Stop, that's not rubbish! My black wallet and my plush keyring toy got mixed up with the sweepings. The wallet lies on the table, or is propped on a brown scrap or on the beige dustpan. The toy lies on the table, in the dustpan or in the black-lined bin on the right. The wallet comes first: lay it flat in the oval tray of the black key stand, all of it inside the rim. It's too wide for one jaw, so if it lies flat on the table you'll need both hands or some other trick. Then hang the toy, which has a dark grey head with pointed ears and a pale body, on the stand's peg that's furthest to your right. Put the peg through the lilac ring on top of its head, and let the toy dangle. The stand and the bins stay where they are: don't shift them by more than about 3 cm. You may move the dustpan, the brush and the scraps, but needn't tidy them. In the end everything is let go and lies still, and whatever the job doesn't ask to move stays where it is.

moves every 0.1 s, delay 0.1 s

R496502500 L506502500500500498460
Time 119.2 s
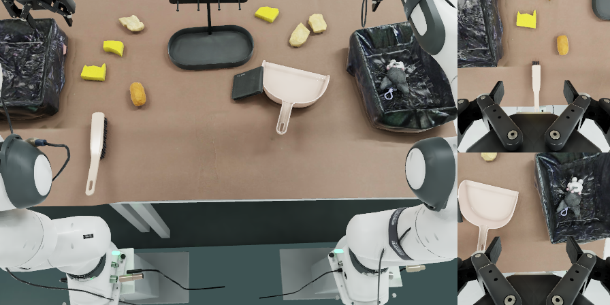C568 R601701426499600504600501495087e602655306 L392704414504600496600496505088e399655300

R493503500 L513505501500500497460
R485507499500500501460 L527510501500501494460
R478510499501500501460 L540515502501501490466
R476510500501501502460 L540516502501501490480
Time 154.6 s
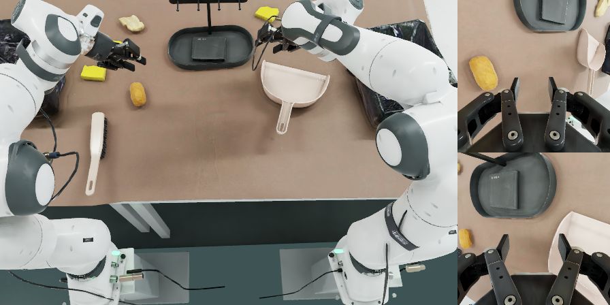C568 R532760441448583518585553501081e594661324 L436750418561579511579439503047e401655298

R546491475497503493506
R546491476497503493500
R547492476497503492500
R546493477497503492500
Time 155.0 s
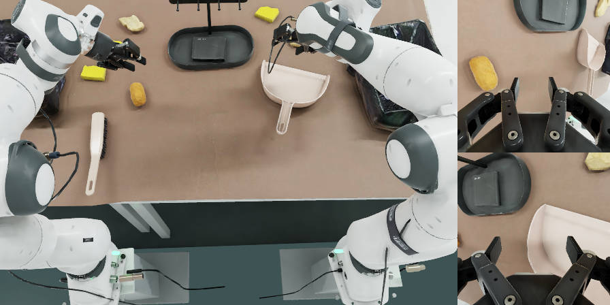C568 R546757438456587520589546497087e597658317 L436750418561579511579439503047e401655298

R546493478497503493500
R547493478497503493500
R546494479497503493500
R546494479497503492500
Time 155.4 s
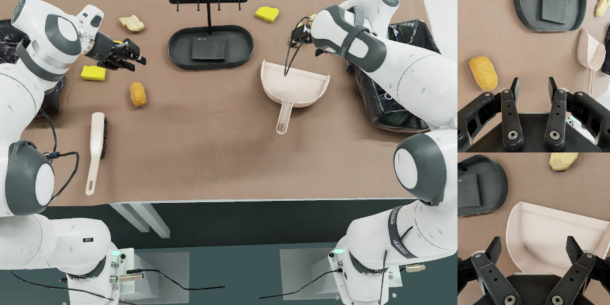C568 R560755435464591522592538492087e599656310 L436750418561579511579439503047e401655298

R546495479497503492500
R545495480497503493500
R546496480497504493500
R547497481498504493500
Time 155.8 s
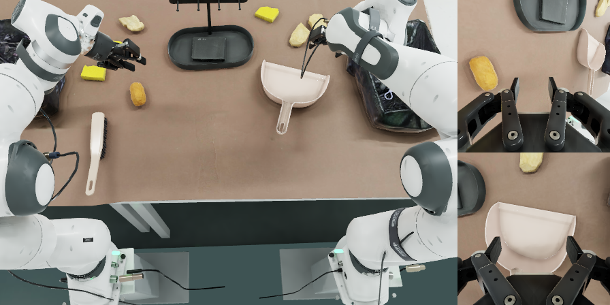C568 R574753432473593523594531488087e600655305 L436750418561579511579439503047e401655298

R545497481498504492500
R545498481498503492500
R545499481497504492500
R545499482497504493500
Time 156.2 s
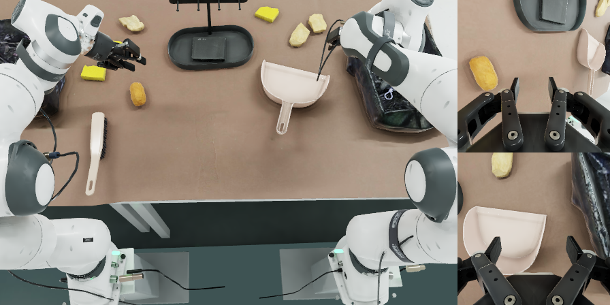C568 R589751430482595524596522483087e601654301 L436750418561579511579439503047e401655298

R546501482498504493500
R546501483498504493500
R545502483498504493500
R545504484498504492500
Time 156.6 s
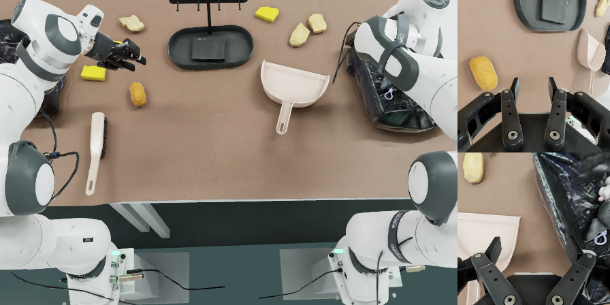C568 R604751428491596524596515478087e602654299 L436750418561579511579439503047e401655298

R546506485499504492500
R546507486499504492500
R545512488500503493500
R544516489500503493500
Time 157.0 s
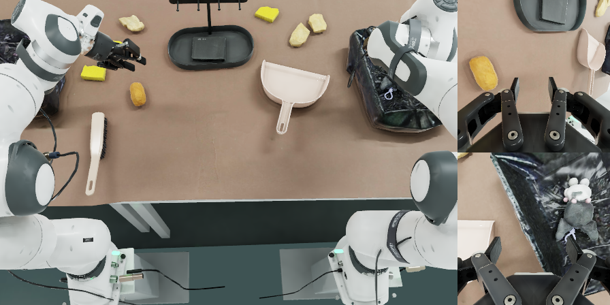C568 R618753426500597524596507473087e603653298 L436750418561579511579439503047e401655298

R540519491500503494500
R528516493500502496500
R522518496500501497500
R518519499
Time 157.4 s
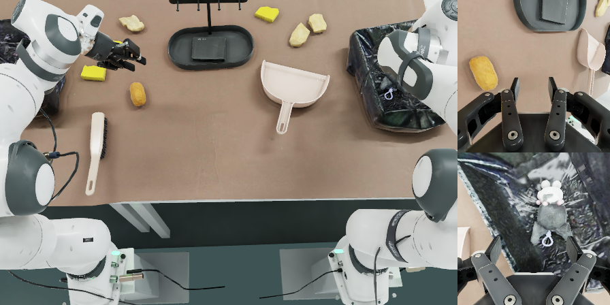C568 R628756424505597525595503470087e604654298 L436750418561579511579439503047e401655298

R517520500
R516520500499500498500
R515518500
R513515500
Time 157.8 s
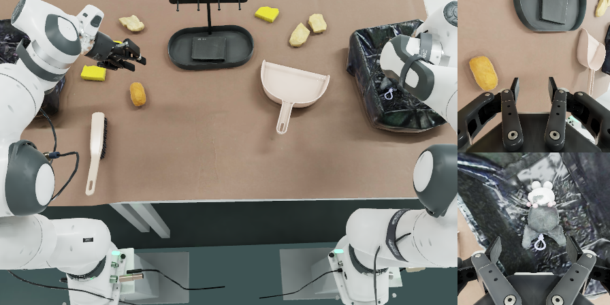C568 R632760423507597525595502468087e605654300 L436750418561579511579439503047e401655298

R511514500
R510513500
R510514500
R510514500499498498500
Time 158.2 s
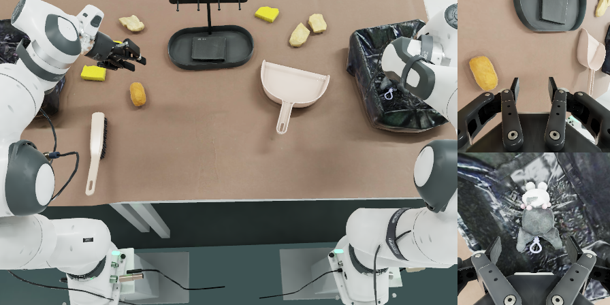C568 R635762424507597525594502467087e605654301 L436750418561579511579439503047e401655298

R508512500499497498500
R506510500499497499500
R504508500
R504507500
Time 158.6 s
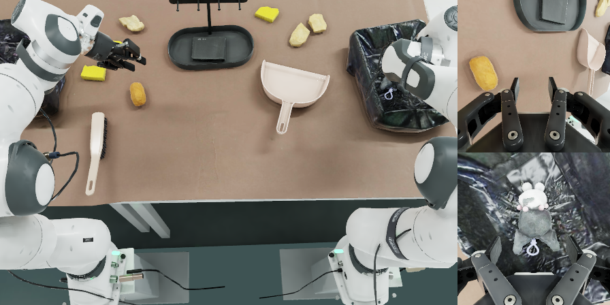C568 R636763424508597525594501467087e605654302 L436750418561579511579439503047e401655298

R503506500
R503506500
R503506500
R503505500
R502505500
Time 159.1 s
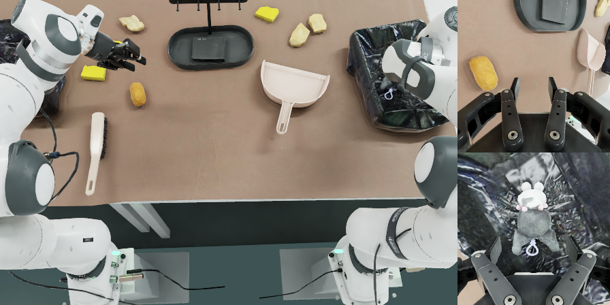C568 R636764424508597525594501467087e606654303 L436750418561579511579439503047e401655298

R502505500
R502505500
R502505500
R502505500
R502504501
R500503501
hold
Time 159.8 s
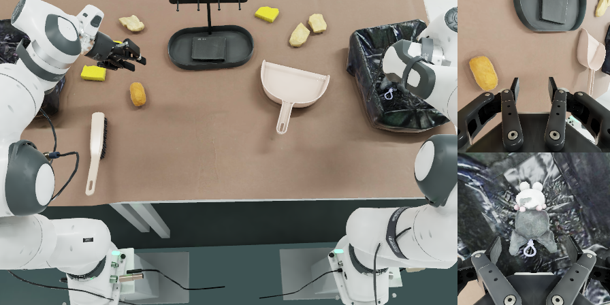C568 R637765423508597524595500469087e606654303 L436750418561579511579439503047e401655298

R498499501
R498499501
R498499501
R498499501
R498499501
R498499501
R498499501
R498499501
R499499501
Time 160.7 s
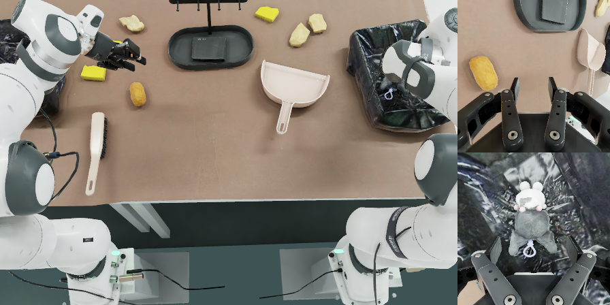C568 R637765424508597524595500470087e606654303 L436750418561579511579439503047e401655298

hold
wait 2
R500504502
R500510503
R501524507
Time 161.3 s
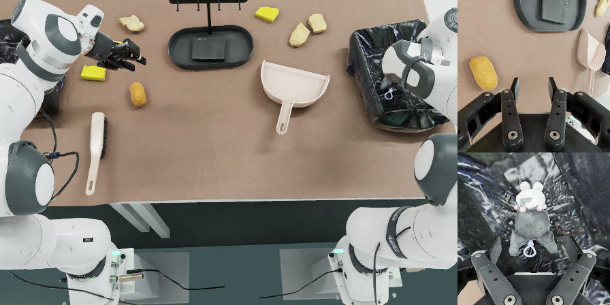C568 R637765424508597525595500470087e606655305 L436750418561579511579439503047e401655298

R502536509
R503543510
R503545510
R503537508
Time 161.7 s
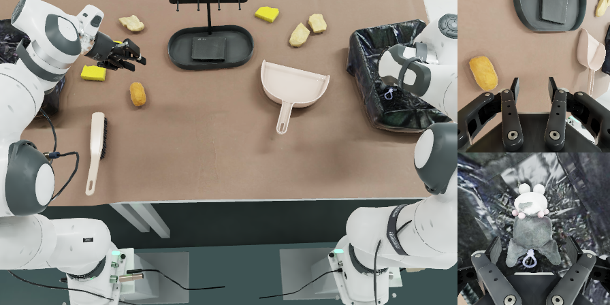C568 R638775426508597525595500470087e608656311 L436750418561579511579439503047e401655298

R502528507
R501516505
R501508505
R501502504
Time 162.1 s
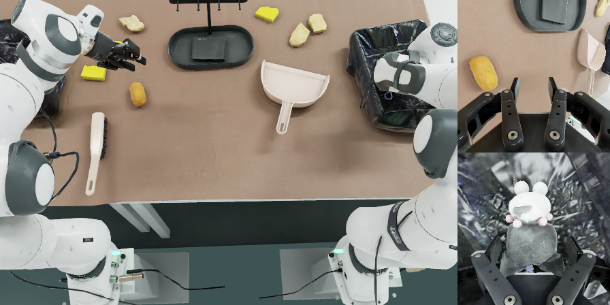C568 R638783427508597524595500470087e609658317 L436750418561579511579439503047e401655298

R501500504
R500500503500500500460
R500500503500500500460
R500500503500500500460
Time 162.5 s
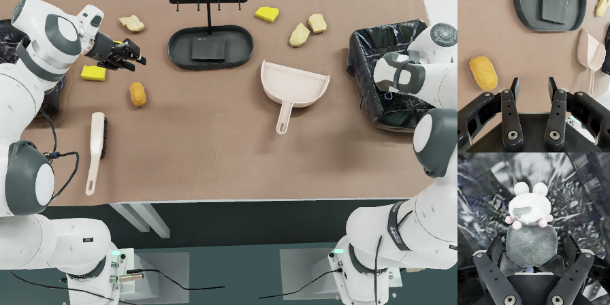C568 R638783428508597525595500470069e609658317 L436750418561579511579439503047e401655298

R500500502500500500460
R500501502500500500460
R500501501500500500460
R500501501500500500460
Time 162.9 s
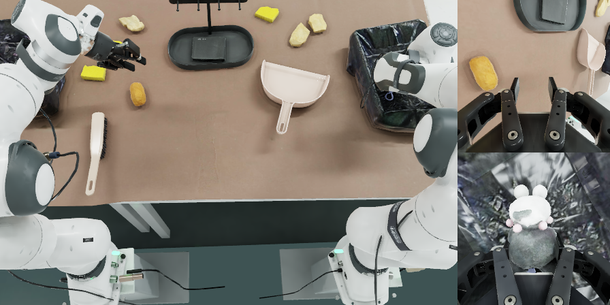C568 R638783428508597525595500470055e609658317 L436750418561579511579439503047e401655298

R500501501500500500460
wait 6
R500497501
R500494501
R500478501
R499463500
R499446497
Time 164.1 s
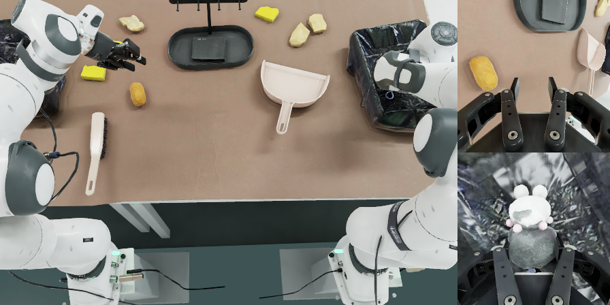C568 R639780430508596526595500470055e609657316 L436750418561579511579439503047e401655298

R498433493
R495428490
R494428489498499499490
R487438489497495495490
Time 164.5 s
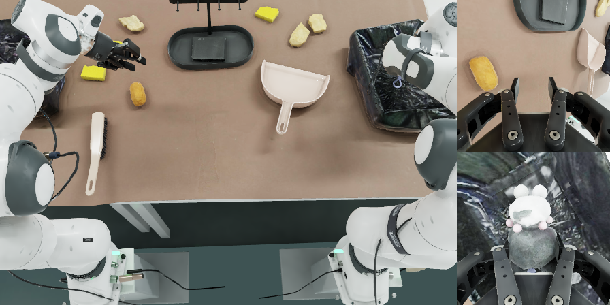C568 R639762431509596526595500470056e607655309 L436750418561579511579439503047e401655298

R482449490496491491490
R476462491495487486490
R473470492495484483490
R477479491496487485490
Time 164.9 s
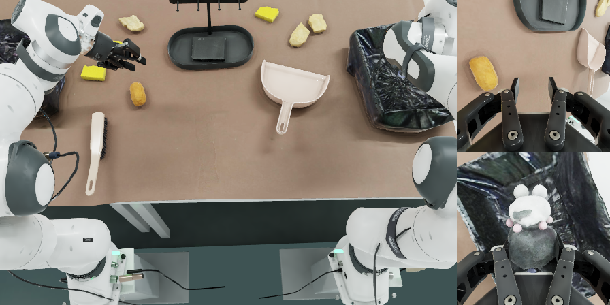C568 R633749431515595526598489483056e604654302 L436750418561579511579439503047e401655298

R482484490496491488490
R490488489497495490490
R494489489497497491490
R495490489498498492490
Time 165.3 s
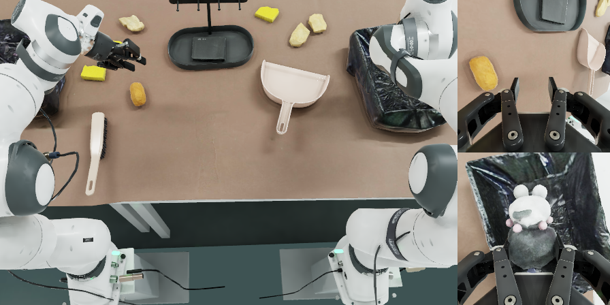C568 R627747432522594526598479495056e603654301 L436750418561579511579439503047e401655298

R494489489498498493490
R494489489498499493490
R497489488499500494490
R500490488499502495490
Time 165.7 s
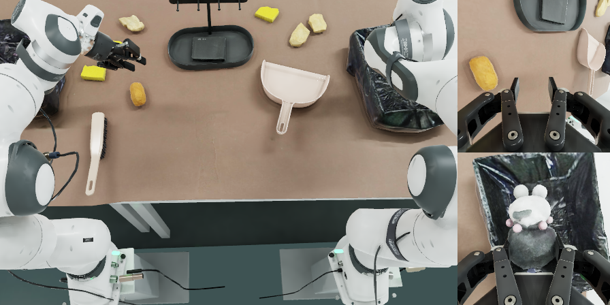C568 R624747432524593526597475500056e602654301 L436750418561579511579439503047e401655298

R502490488499503496490
R503491487499503496490
R503491488499503497490
R502491488499504497490
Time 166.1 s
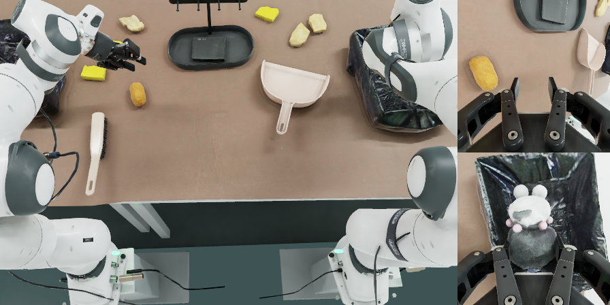C568 R624746432525593526597474500055e602654300 L436750418561579511579439503047e401655298

R502492488499504497490
R502491488500504497490
R502491488500503497490
R502491488500503497490
R502492488500503497490
R502492488500503497490
R502492488500503497490
R502492488500503497490
R502492488500503497490
R501493489499503497490
R501496490499503498490
R500499493
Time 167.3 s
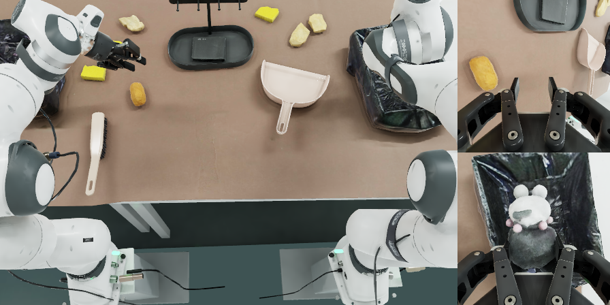C568 R625744430528593526596472498055e602654299 L436750418561579511579439503047e401655298

R501502496
R501503497
R501503498
R501503498
R501502498
R501502498
R501502498
R501502498
R501502498
R501502499
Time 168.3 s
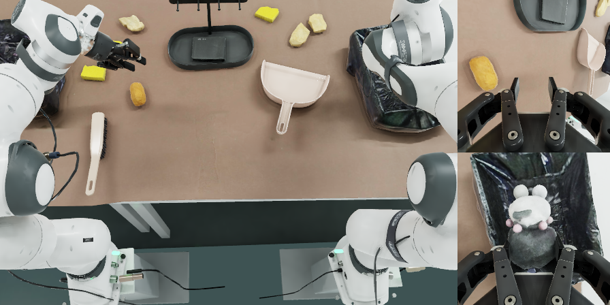C568 R625744429528593525596472497055e601653298 L436750418561579511579439503047e401655298

hold
hold
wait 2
R489498501499494494490
R478496502498488489490
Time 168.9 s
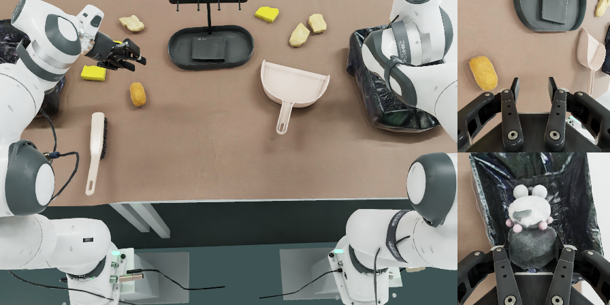C568 R625744429530592525595470498055e601653298 L436750418561579511579439503047e401655298

R466495503497484485490
R460494502497482483490
R460494502497482482490
R462494502497482482490
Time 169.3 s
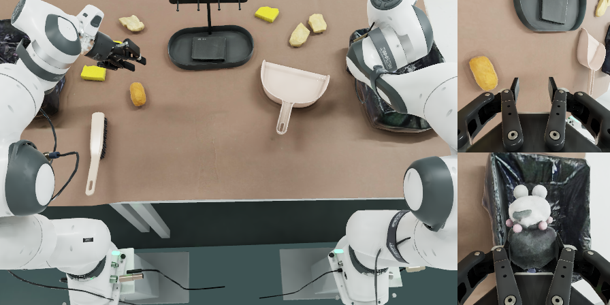C568 R614742430541586529587454516055e599654297 L436750418561579511579439503047e401655298

R464495502496482482490
R464496503496482483490
R464498504496481483490
R463500505496481482490
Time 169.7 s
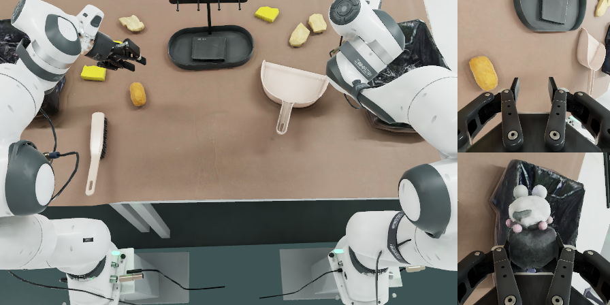C568 R603740431551578536572438532055e597654297 L436750418561579511579439503047e401655298

R463502506495481482490
R462503507495481482490
R461505509494481482490
R461507510493481482490
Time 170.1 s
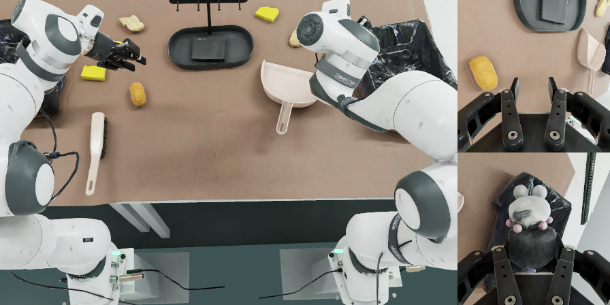C568 R592738431558567545550426545055e595654297 L436750418561579511579439503047e401655298

R461508510493481482490
R460508512492481482490
R460507513492480481490
R460507513492480481490
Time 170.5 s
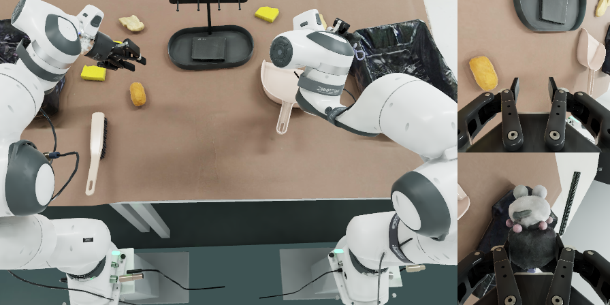C568 R581739432561557555526420554055e593654300 L436750418561579511579439503047e401655298

R459507514492480481490
R458508515492481480490
R458508515491481480490
R457509516491481480490
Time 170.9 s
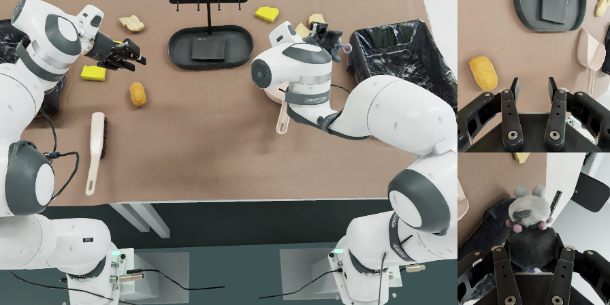C568 R569739433560546566498419559055e592655303 L436750418561579511579439503047e401655298

R457510516491481480490
R458511516491482480490
R458512516492482480490
R458513516492482480490
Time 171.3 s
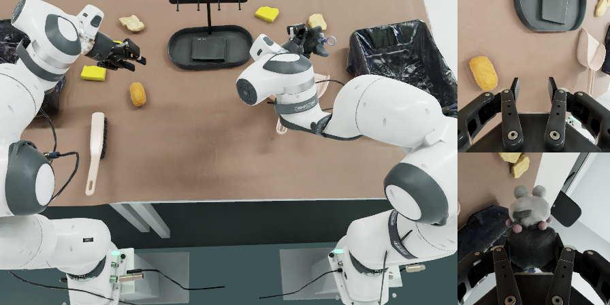C568 R558740436554537575470424558055e590656308 L436750418561579511579439503047e401655298

R458514516492482480490
R458515516491482479490
R458515516491482479490
R458515516492482479490
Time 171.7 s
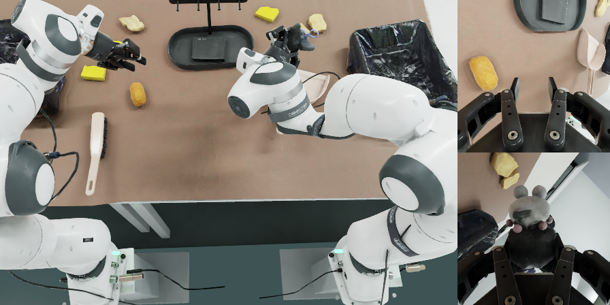C568 R546741438545529584445435552055e588658313 L436750418561579511579439503047e401655298

R458516517492482479490
R459518517492482479490
R459520518492483479490
R459521518492482479490
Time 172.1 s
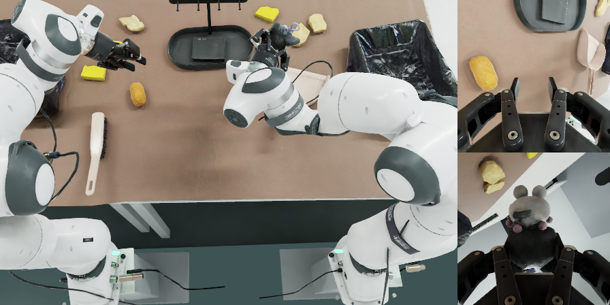C568 R535743441534523591424450541055e587660318 L436750418561579511579439503047e401655298

R459523520492482479490
R459525521491482479490
R461527522491482479490
R462529524491482478490
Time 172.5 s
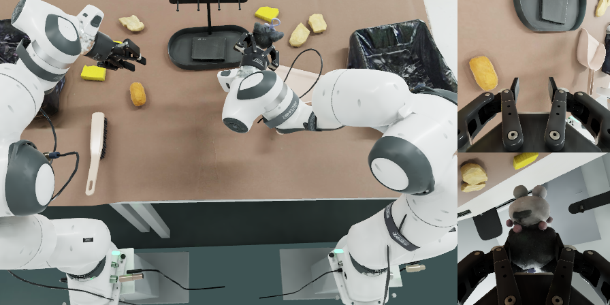C568 R524746444521520596409468527055e585662323 L436750418561579511579439503047e401655298

R466531525492482479490
R471532525492483480490
R479529522493487484490
R484527521493489486490
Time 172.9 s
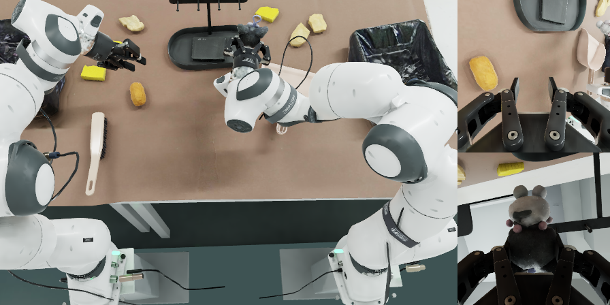C568 R515752448508520598402486511055e585665329 L436750418561579511579439503047e401655298

R486524519494491488490
R488522517494491489490
R489521516495493490490
R491520515495493491490
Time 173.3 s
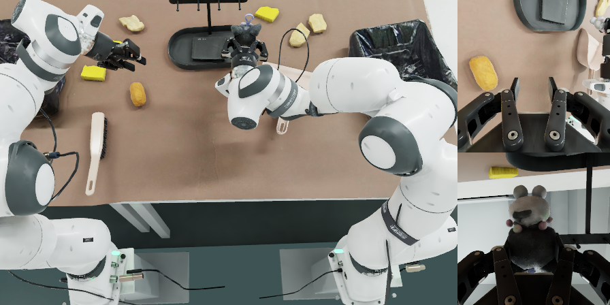C568 R512755451502522598400495503055e585667332 L436750418561579511579439503047e401655298

R493518513495495493490
R493518513495495493490
R493518514496495493490
R493519514496495492490
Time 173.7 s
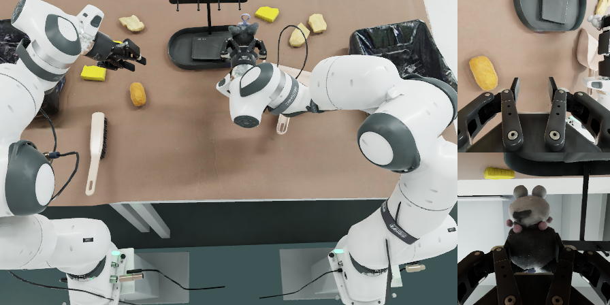C568 R511757453499522597400500498055e585668334 L436750418561579511579439503047e401655298

R495518513496496494490
R496516511495497495490
R496514510496498496490
R497512509496499496490
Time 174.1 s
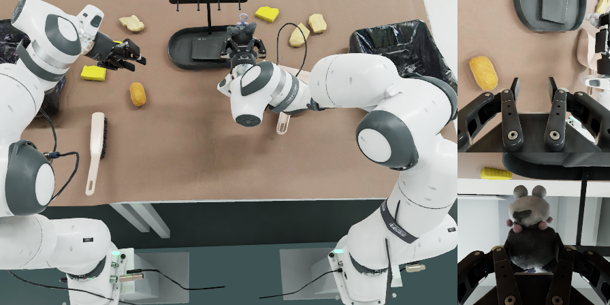C568 R510758454497523597400503496055e585669335 L436750418561579511579439503047e401655298

R497512508496499497490
R497513508496499497490
R497513508496499497490
R498513508496499497490
R498513508496499497490
R497513508496499497490
R497513508496499497490
R497513508496499497490
R497513508496499497490
R498513508496499497490
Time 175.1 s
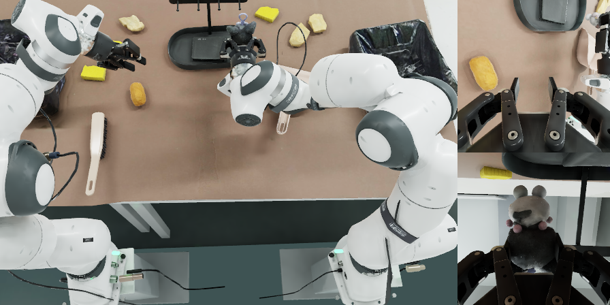C568 R510758454497523597400503496055e584669335 L436750418561579511579439503047e401655298

R498512507497500498490
R499509506
R499506503
R499504502
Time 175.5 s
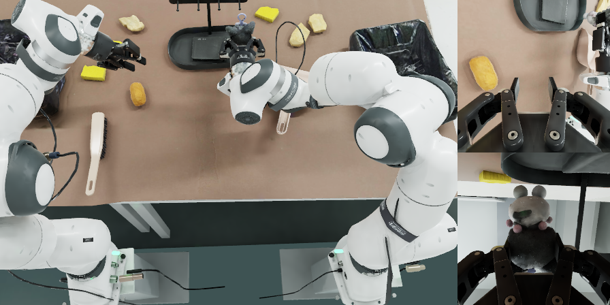C568 R510761455496525597400504495055e584670337 L436750418561579511579439503047e401655298

R500503502
R500503501
R499503503
R499504505
R497505508
R496507511
R496507511
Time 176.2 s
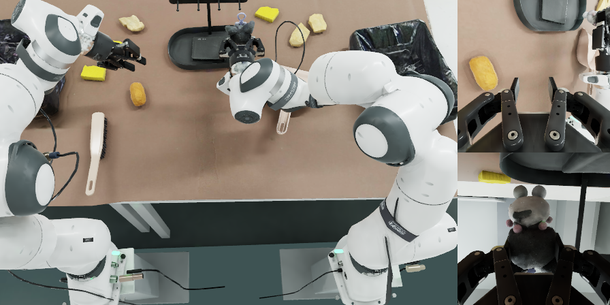C568 R509761456497525597400504495055e584671338 L436750418561579511579439503047e401655298

R496507510
R497506509
R497504509
R498503511
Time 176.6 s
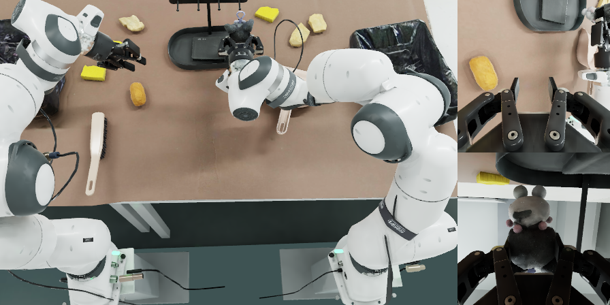C568 R509762459497525597400504496055e584673340 L436750418561579511579439503047e401655298

R498502513
R498503515
R497503516
R497504513
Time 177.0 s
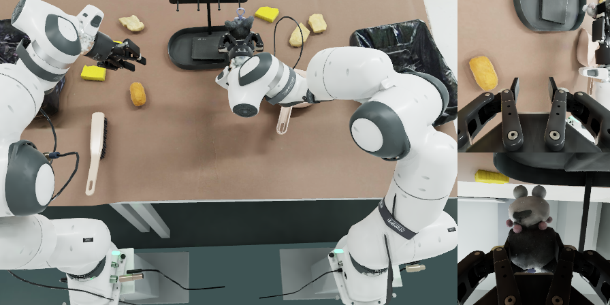C568 R509761462497525597400504496055e584674341 L436750418561579511579439503047e401655298

R497504512
R497504511
R497503511
R497504512
